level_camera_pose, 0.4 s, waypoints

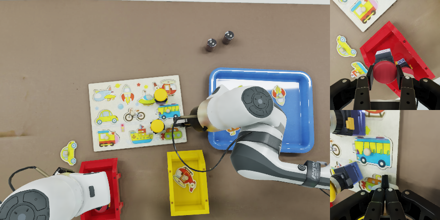R 55 848 73, -42 91 -5, 90 43 10, 1. L -199 722 -96, -2 100 -1, 82 1 -57, 40. Camera 867, 1 99 14, 100 -1 0
R514712268458591495590543510001 L450681226498600499582501443040

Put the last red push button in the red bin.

R513716268458591496590542510000 L452685224500600500582500443000
